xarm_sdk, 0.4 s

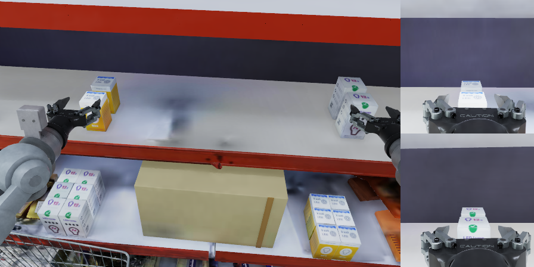R 658 -455 469, 99 -10 -12, -10 -100 0, 91. L 689 298 467, 99 -9 -12, -9 -100 0, 84. Camera 2 11 913, 77 -3 -63, -2 -100 2
right.set_servo_cartesian([657.6, -455.4, 468.6, -179.0, -83.3, -6.5])
right.set_gripper_position(763)
left.set_servo_cartesian([689.2, 298.0, 467.2, -179.2, -83.4, -6.1])
left.set_gripper_position(706)

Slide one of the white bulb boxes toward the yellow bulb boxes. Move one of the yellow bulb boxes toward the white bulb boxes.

right.set_servo_cartesian([711.2, -462.7, 422.0, -179.8, -85.7, -6.1])
right.set_gripper_position(618)
left.set_servo_cartesian([738.7, 290.7, 414.8, -176.3, -85.7, -9.2])
left.set_gripper_position(548)
